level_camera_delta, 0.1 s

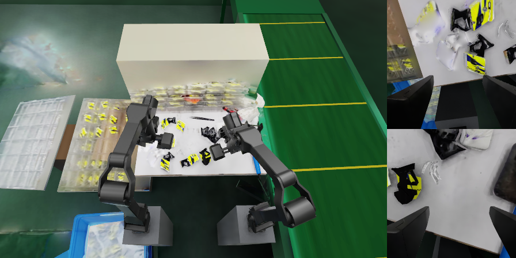R 164 834 375, -6 96 26, 93 -4 35, 69. L -163 799 370, -1 100 -2, 99 0 -17, 56. Camera 933, 1 87 49, 100 -1 0

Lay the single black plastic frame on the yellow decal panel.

R517490496499511503501 L500500500500500500501
